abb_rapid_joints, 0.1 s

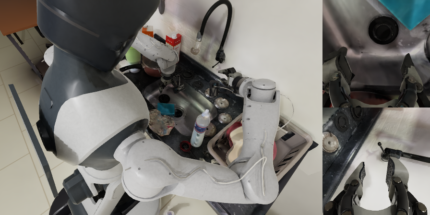R joints -10 -46 24 -79 -123 -28 -42, 567 -79 221, 34 84 -42, 16 39 91, 38. L joints -11 -59 30 -84 24 -37 -51, 455 189 -25, 6 4 -100, -99 10 -6, 87. Camera -55 -353 777, 39 45 -81, 77 -64 1
T_ROB_R: MoveAbsJ [-10.2,-45.7,24.2,-79.3,-123.0,-28.2,-41.6], vmax, fine, tool0;
T_ROB_R: g_MoveTo 38.2;
T_ROB_L: MoveAbsJ [-11.3,-59.2,30.2,-83.6,24.4,-36.8,-50.7], vmax, fine, tool0;
T_ROB_L: g_MoveTo 86.6;

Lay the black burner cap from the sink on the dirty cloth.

T_ROB_L: MoveAbsJ [-7.9,-59.7,30.8,-80.4,30.9,-41.1,-44.1], vmax, fine, tool0;
T_ROB_L: g_MoveTo 87.4;
